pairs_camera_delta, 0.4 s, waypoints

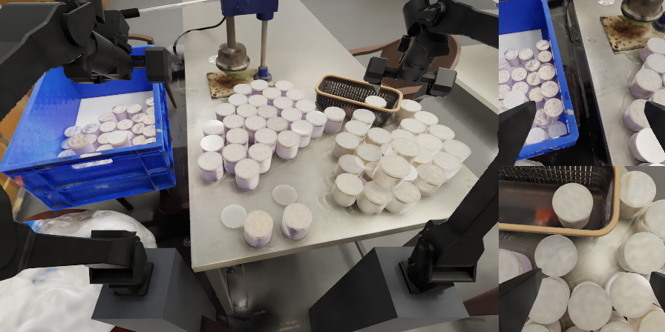R 395 -196 648, 21 27 94, 90 31 -30, 86. L -245 -201 531, -1 -16 99, 100 -1 1, 86. Camera 552, -1 -63 -77

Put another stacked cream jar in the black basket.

R: position x=-10 y=+97 z=-68 rotation rx=+5.6 ry=-1.1 rz=-3.2 grip=-1 | L: position x=+0 y=+0 z=+0 rotation rx=+0.1 ry=+0.1 rz=+0.0
